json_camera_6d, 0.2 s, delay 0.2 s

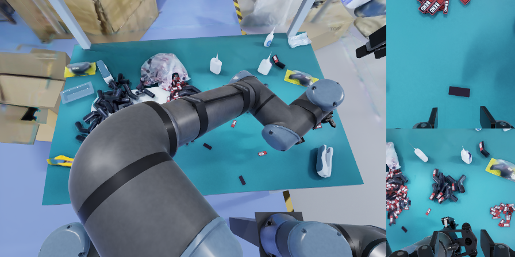R 392 -169 439, -24 12 96, 97 -4 25, 53. L 333 12 747, 10 29 95, 34 89 -31, 52. Camera 761, 0 -39 -92
{"right": {"position": [0.392, -0.169, 0.439], "rotation": [-0.070, -0.992, 0.106, 0.968, -0.042, 0.247], "gripper": 0.053}, "left": {"position": [0.333, 0.012, 0.747], "rotation": [0.934, -0.358, 0.014, 0.344, 0.887, -0.309], "gripper": 0.052}}

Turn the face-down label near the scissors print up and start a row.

{"right": {"position": [0.401, -0.175, 0.435], "rotation": [-0.068, -0.992, 0.106, 0.968, -0.040, 0.247], "gripper": 0.053}, "left": {"position": [0.347, 0.025, 0.798], "rotation": [0.975, -0.205, 0.083, 0.221, 0.898, -0.381], "gripper": 0.071}}
